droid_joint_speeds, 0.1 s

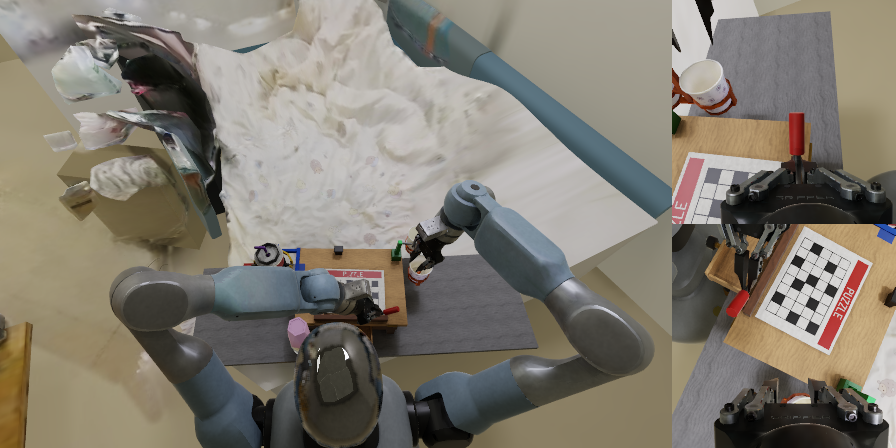R joints -70 -47 51 103 58 1 -75, 387 -230 351, 1 23 -97, 92 37 10, 31. L joints -91 -72 97 -126 -122 21 6, 286 -129 267, 11 -55 -83, -99 -6 -9, 8. Camera -92 0 1296, 56 -2 -83, -5 -100 -2

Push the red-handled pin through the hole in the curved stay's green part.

[0.59, 0.30, -0.45, 0.64, 0.46, -0.55, 0.35, 0.69, 0.00, -0.02, 0.02, 0.11, -0.26, 0.00, -0.22, 1.00]
